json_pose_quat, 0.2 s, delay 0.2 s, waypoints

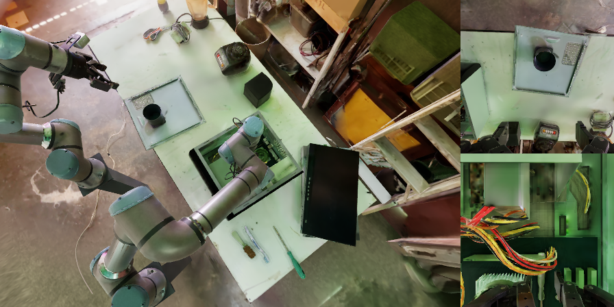R 706 -48 70, 0 0 -100, 5 100 0, 33. L 375 372 440, 49 1 -87, -3 100 -1, 87. Camera 449 -277 1158, 16 23 -96, 83 -56 0
{"right": {"position": [0.706, -0.048, 0.070], "rotation": [0.000, 0.024, 1.000, 0.002], "gripper": 0.033}, "left": {"position": [0.375, 0.372, 0.440], "rotation": [0.252, -0.017, 0.968, 0.000], "gripper": 0.087}}

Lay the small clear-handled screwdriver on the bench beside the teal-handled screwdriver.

{"right": {"position": [0.698, -0.049, 0.056], "rotation": [0.004, 0.028, 1.000, 0.002], "gripper": 0.032}}
